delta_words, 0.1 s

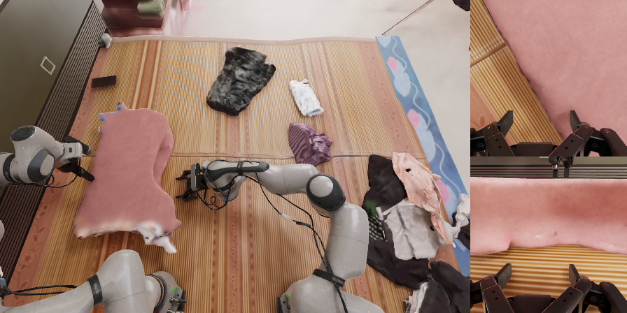R -265 1111 372, -92 38 -9, -10 1 100, 89. L -646 1002 393, 2 100 -1, 88 -2 -48, 89. Camera 1134, 1 90 44, 100 -2 0

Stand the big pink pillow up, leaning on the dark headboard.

R left 1 down 6 away 1 tipaway 0 close 1 L left 3 down 3 away 2 ccw 33 tipleft 1 open 1
